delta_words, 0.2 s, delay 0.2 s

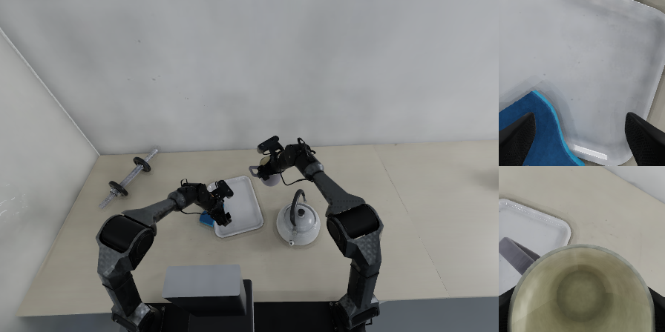R 59 705 551, -30 86 42, 81 0 58, 88. L -127 824 427, 28 94 16, 56 -2 -83, 81. Camera 887, -2 78 62, 100 3 0

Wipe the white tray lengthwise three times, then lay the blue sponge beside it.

R right 0 tipaway 0 close 42 L left 31 up 4 away 11 tipaway 1 ccw 14 open 1
